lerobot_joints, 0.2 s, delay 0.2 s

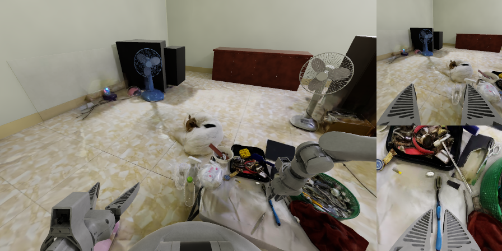R joints 40 -77 -122 -104 125 -37 -37, 436 -374 42, 18 -1 -98, -8 -100 0, 27. L joints 128 -3 -7 -164 -5 16 -6, 337 246 280, 94 -3 -34, -2 -100 2, 119. Base. Camera 35 25 711, 84 -1 -55, -1 -100 0
{"right_j1.pos": 39.6, "right_j2.pos": -77.1, "right_j3.pos": -121.9, "right_j4.pos": -104.4, "right_j5.pos": 125.2, "right_j6.pos": -36.9, "right_j7.pos": -37.1, "right_grip.pos": 22, "left_j1.pos": 128.2, "left_j2.pos": -2.7, "left_j3.pos": -7.4, "left_j4.pos": -164.4, "left_j5.pos": -5.4, "left_j6.pos": 16.1, "left_j7.pos": -6.3, "left_grip.pos": 99, "forward.pos": 0.0, "left.pos": 0.0, "turn_left.pos": 0.0}

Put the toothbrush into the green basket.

{"right_j1.pos": 37.7, "right_j2.pos": -75.4, "right_j3.pos": -122.3, "right_j4.pos": -102.8, "right_j5.pos": 123.5, "right_j6.pos": -35.2, "right_j7.pos": -35.0, "right_grip.pos": 24, "left_j1.pos": 128.2, "left_j2.pos": -2.7, "left_j3.pos": -7.4, "left_j4.pos": -164.4, "left_j5.pos": -5.4, "left_j6.pos": 16.1, "left_j7.pos": -6.3, "left_grip.pos": 99, "forward.pos": 0.0, "left.pos": 0.0, "turn_left.pos": 0.0}
